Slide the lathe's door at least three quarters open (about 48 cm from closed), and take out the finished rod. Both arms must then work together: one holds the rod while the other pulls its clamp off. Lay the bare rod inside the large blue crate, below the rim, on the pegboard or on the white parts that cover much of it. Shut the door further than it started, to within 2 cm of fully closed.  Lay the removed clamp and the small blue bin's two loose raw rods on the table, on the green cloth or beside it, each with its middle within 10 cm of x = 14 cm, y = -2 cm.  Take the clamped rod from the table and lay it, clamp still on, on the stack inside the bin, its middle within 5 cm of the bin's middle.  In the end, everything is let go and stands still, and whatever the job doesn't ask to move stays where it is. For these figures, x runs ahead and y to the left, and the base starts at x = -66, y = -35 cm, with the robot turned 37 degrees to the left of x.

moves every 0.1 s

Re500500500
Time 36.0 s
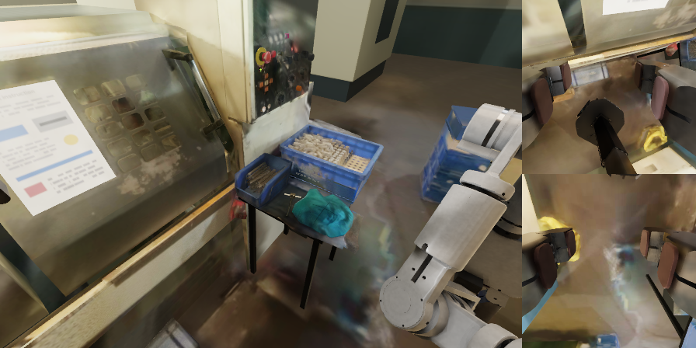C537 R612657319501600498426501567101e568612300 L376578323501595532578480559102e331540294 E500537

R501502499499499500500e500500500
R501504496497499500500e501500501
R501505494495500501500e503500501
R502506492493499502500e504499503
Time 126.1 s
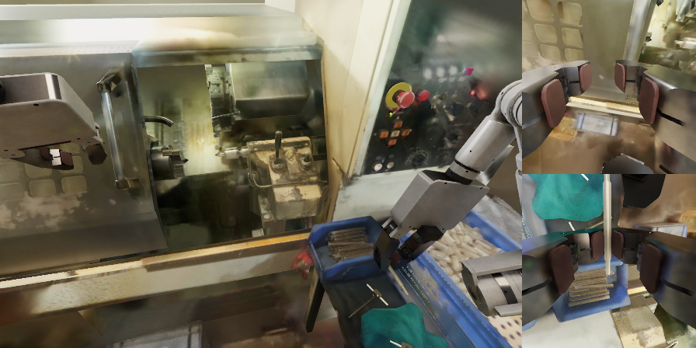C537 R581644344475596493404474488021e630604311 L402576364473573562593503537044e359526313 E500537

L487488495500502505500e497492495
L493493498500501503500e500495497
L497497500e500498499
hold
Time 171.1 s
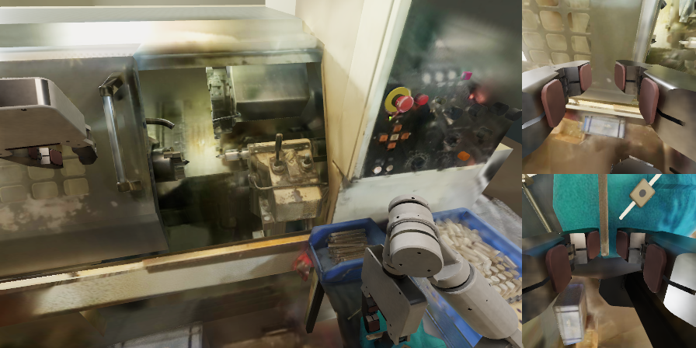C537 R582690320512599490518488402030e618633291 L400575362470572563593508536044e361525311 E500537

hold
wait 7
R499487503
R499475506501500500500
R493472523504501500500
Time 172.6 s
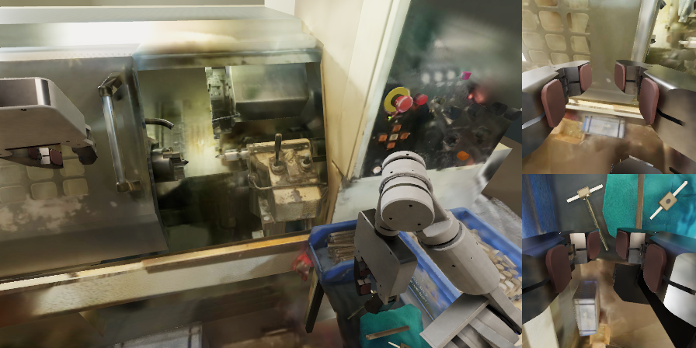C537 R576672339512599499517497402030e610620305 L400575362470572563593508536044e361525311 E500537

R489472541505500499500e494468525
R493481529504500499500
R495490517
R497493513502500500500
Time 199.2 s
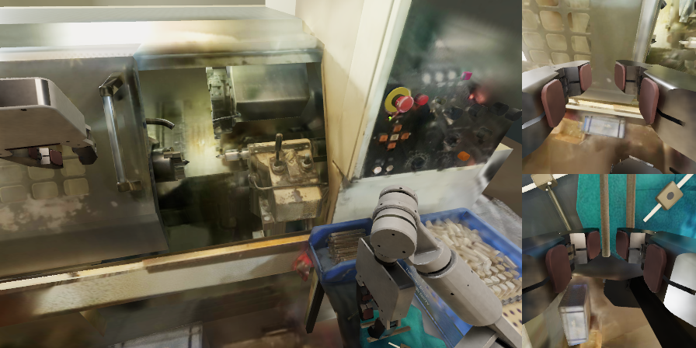C537 R581691328512599490517488402030e614632293 L400575362470572563593508536044e361525311 E500537

R500499500
R500498500
hold
hold
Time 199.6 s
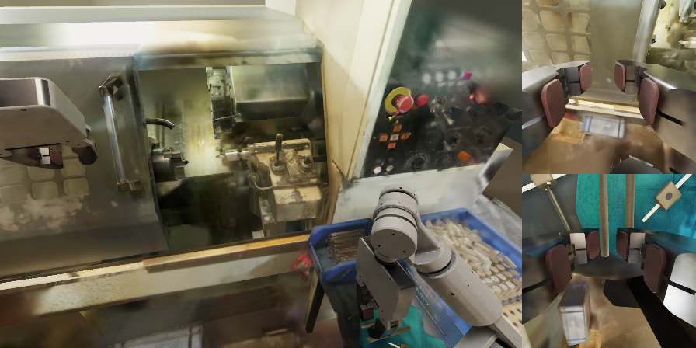C537 R581691328512599490517488402031e614631293 L400575362470572563593508536044e361525311 E500537

hold
hold
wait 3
R500487502500499500500
R501475503
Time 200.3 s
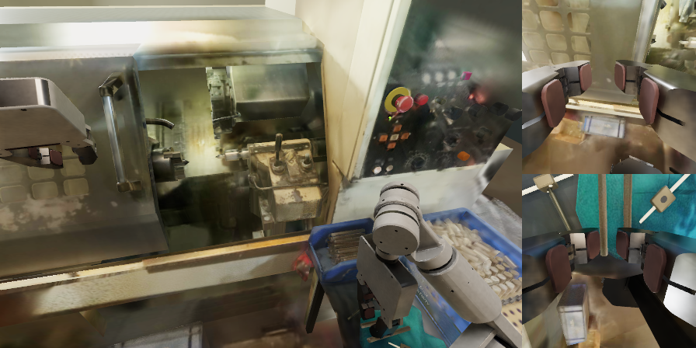C537 R582687328513599490518488402031e614631294 L400575362470572563593508536044e361525311 E500537

R501483509502496502500
R502495513502493503500
R505499513501493503500
R506500514502493503500
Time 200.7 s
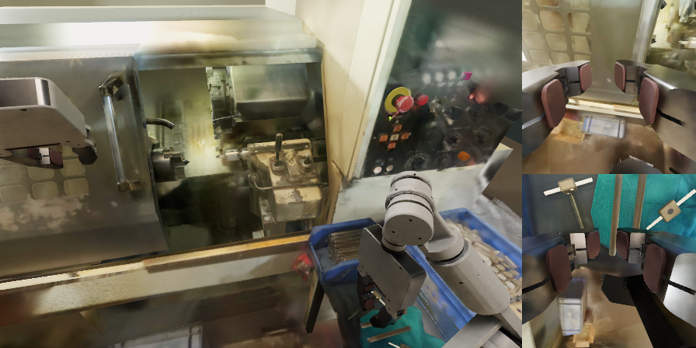C537 R582684332509599493527491404031e616628297 L400575362470572563593508536044e361525311 E500537

R504500508501496501500
R504500507501496501500
R504500512502493502500
R505501513502493503500
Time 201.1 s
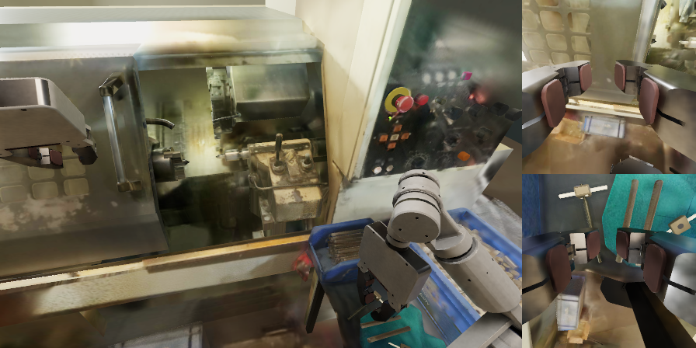C537 R584685337507600496536494407031e621627297 L400575362470572563593508536044e361525311 E500537

R505501513502493503500
R504500507501496501500
R503502506500497501500
R503505509501495502500
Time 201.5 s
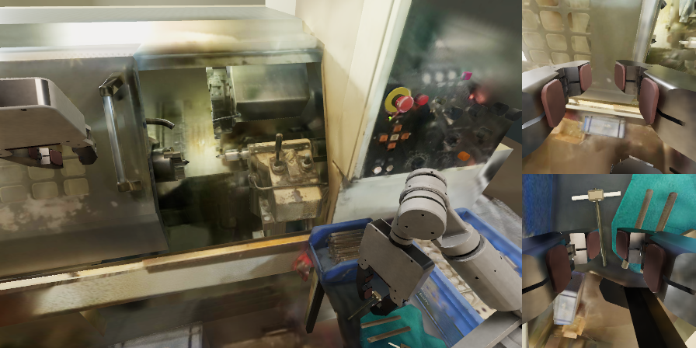C537 R585686341503600499544497410031e625626297 L400575362470572563593508536044e361525311 E500537

R505505509501496501500e504502496
R504504507501496501500e502502497
R501504506501496502500
R503504506500497501500
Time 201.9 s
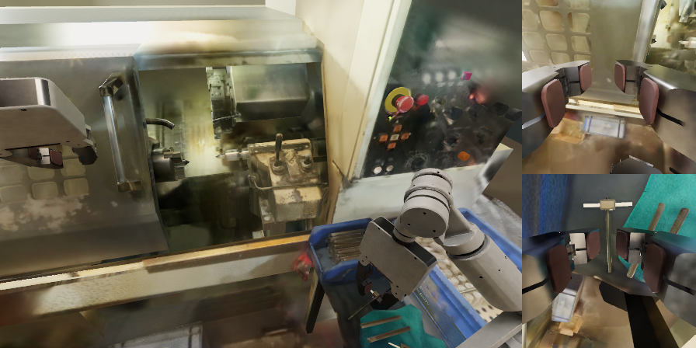C537 R586687345502600501549500413031e628626296 L400575362470572563593508536044e361525311 E500537

R503502506500497501500
R502503503
R501505501
R501505501
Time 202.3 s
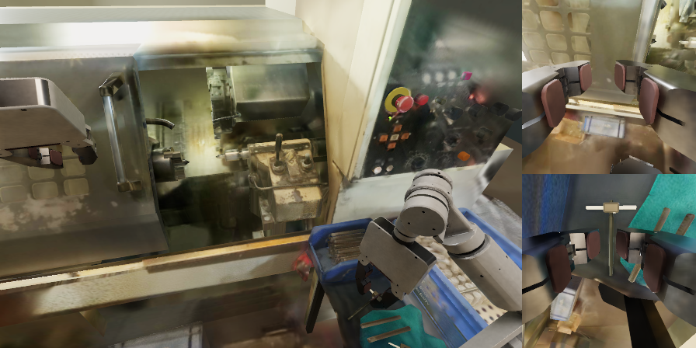C537 R586688347500600501551501414031e629626295 L400575362470572563593508536044e361525311 E500537

R501504500
R501504500e495504496
R500504501e495505496
R499503500
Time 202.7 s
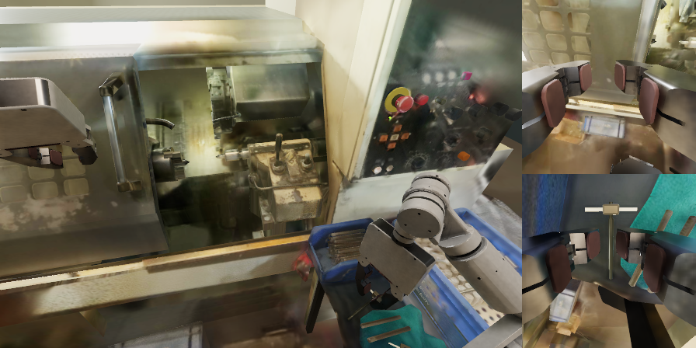C537 R587690347501600501551500414031e628628294 L400575362470572563593508536044e361525311 E500537

R500502500
R500503500
R500503500
R501502500
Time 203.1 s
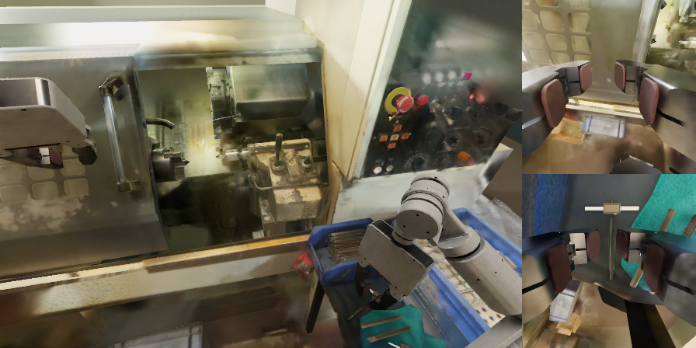C537 R587692347500600501551500414031e628628294 L400575362470572563593508536044e361525311 E500537

R501502500
R500502500
R500502500
R501502501
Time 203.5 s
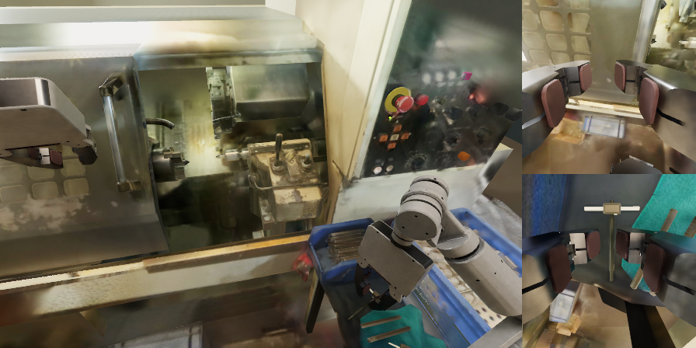C537 R587692347500600501551500414031e628628293 L400575362470572563593508536044e361525311 E500537

R501502501
R500502500e495504497
R500502500e494504497
R499502499
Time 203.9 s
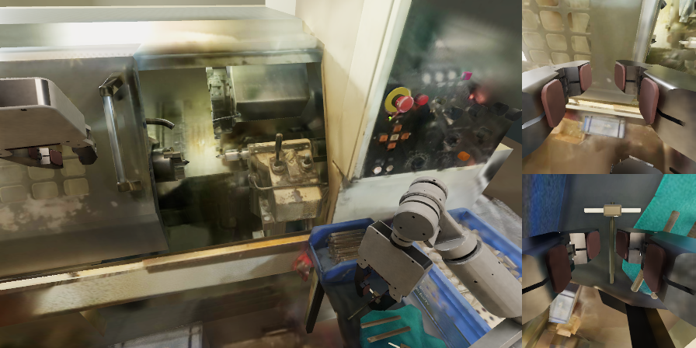C537 R587694348501600501551500414031e627629292 L400575362470572563593508536044e361525311 E500537

hold
hold
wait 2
R501500500501500500495
R501501500501500500495
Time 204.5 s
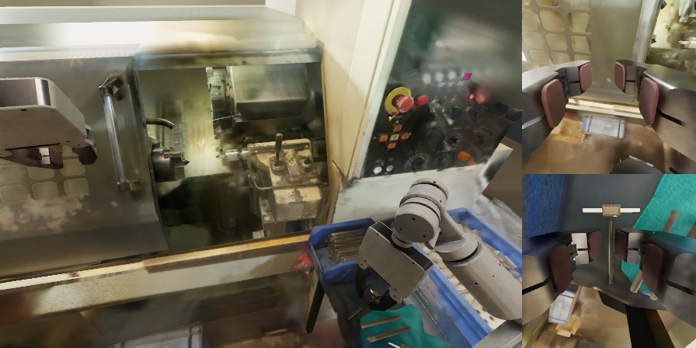C537 R587694347501600501551501414026e628630292 L400575362470572563593508536044e361525311 E500537

R502501500501500500500
R502501500
R502501499501500500500
R502501500502500500500
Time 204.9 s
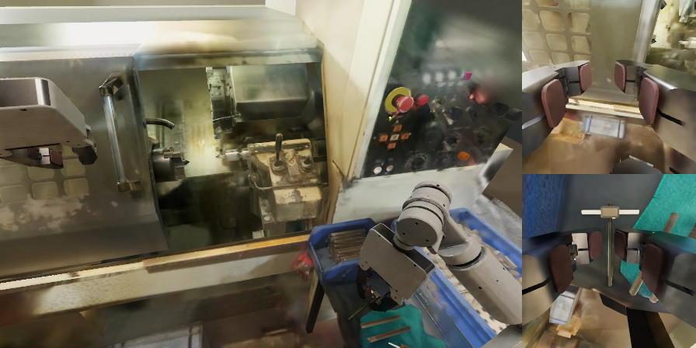C537 R588695347500600503551502414026e629631290 L400575362470572563593508536044e361525311 E500537

R502501500
R502501499501500500500
R502501500e498506493
R502502499501500501500e496506493
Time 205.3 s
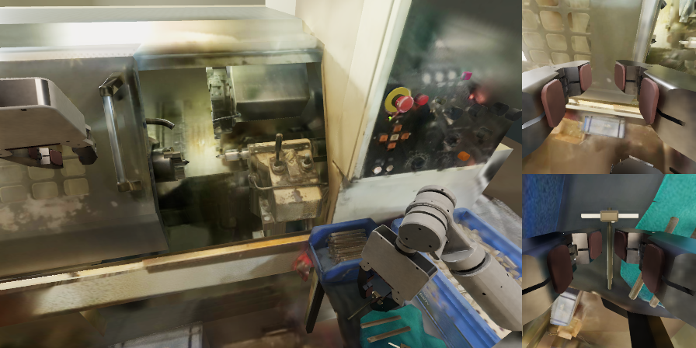C537 R589695347500600505551504414026e629632288 L400575362470572563593508536044e361525311 E500537

R500502499
R500502500
R500501501
R500502500
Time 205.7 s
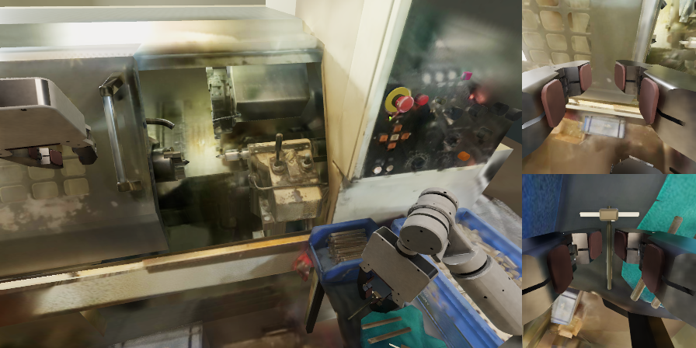C537 R589696347499600506551505414026e629633287 L400575362470572563593508536044e361525311 E500537

R500502500
hold
R500501500
R500502500e493503497
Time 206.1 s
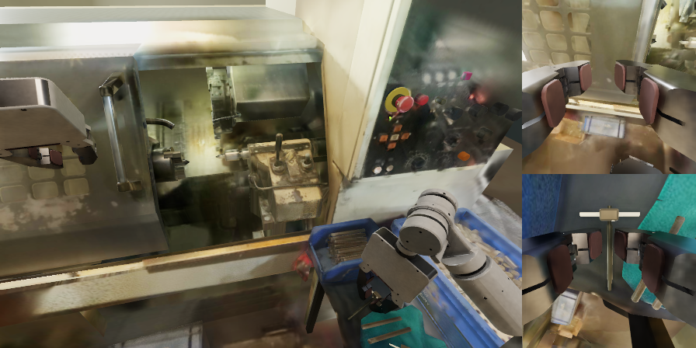C537 R589697348500600506551505414026e629633286 L400575362470572563593508536044e361525311 E500537

Re492504497
R498500500
R498500502
R498500502
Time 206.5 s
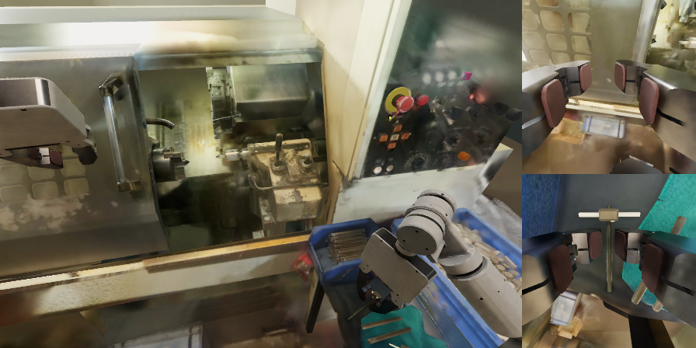C537 R589698347500600505551505414026e627634286 L400575362470572563593508536044e361525311 E500537

hold
R499500502
R499500502
R499499502
